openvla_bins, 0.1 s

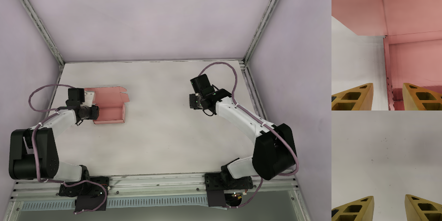R 148 -42 906, -4 -5 100, 100 -4 3, 30. L -362 6 964, -4 -3 100, 100 6 4, 27. Camera 900, 1 -53 -85

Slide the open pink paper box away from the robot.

128 128 128 128 128 128 82 130 129 126 124 131 141 77
